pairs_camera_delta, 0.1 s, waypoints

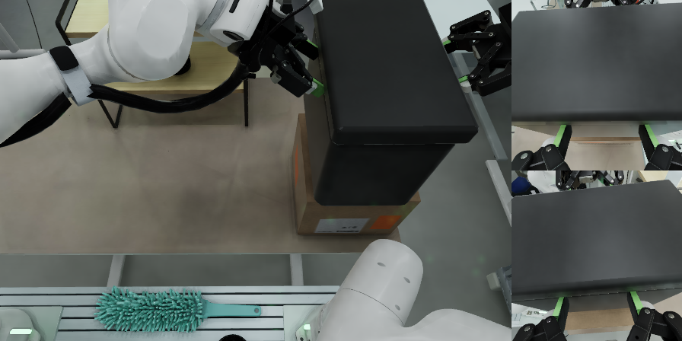R 302 -163 584, -81 31 49, -1 -85 52, 82. L 107 -160 584, 80 31 52, 1 85 -52, 82. Camera 839, 0 -52 -86

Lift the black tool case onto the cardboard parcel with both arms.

R: position x=+5 y=-3 z=-4 rotation rx=+0.4 ry=-1.2 rz=-0.1 | L: position x=+15 y=+2 z=-7 rotation rx=+0.4 ry=+1.3 rz=-1.6
